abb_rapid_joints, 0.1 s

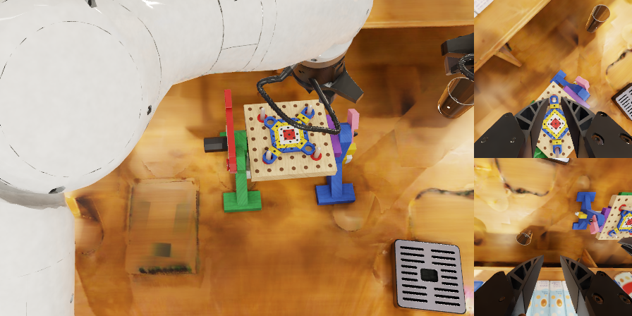R joints 70 -67 -92 -102 -24 -42 0, 464 -300 277, 29 3 -96, -5 100 2, 30. L joints -37 -98 49 -74 -154 48 6, 472 -102 200, 18 -17 -97, -71 -71 0, 31. Camera 94 39 784, 42 -1 -91, -4 -100 0
T_ROB_R: MoveAbsJ [70.0,-66.7,-92.4,-101.9,-24.4,-41.8,0.4], vmax, fine, tool0;
T_ROB_R: g_MoveTo 30.0;
T_ROB_L: MoveAbsJ [-37.2,-98.4,48.5,-73.6,-154.5,47.6,6.0], vmax, fine, tool0;
T_ROB_L: g_MoveTo 31.0;

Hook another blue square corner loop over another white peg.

T_ROB_R: g_MoveTo 31.4;
T_ROB_L: MoveAbsJ [-36.5,-97.7,47.8,-73.4,-147.1,45.1,0.8], vmax, fine, tool0;
T_ROB_L: g_MoveTo 30.8;
